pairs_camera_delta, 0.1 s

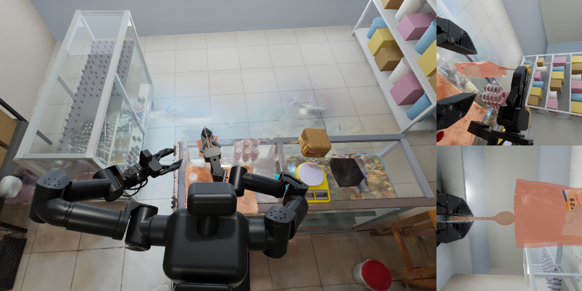R -64 -70 1266, -26 -84 48, -97 23 -13, 7. L -197 50 1226, 71 -35 61, 64 68 -36, 66. Camera 1357, 1 -47 -88

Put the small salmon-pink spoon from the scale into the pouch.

R: position x=+1 y=+16 z=+29 rotation rx=-0.6 ry=+0.2 rz=+0.0 grip=-7 | L: position x=+0 y=+0 z=+0 rotation rx=-0.1 ry=-0.1 rz=+0.0 grip=+1
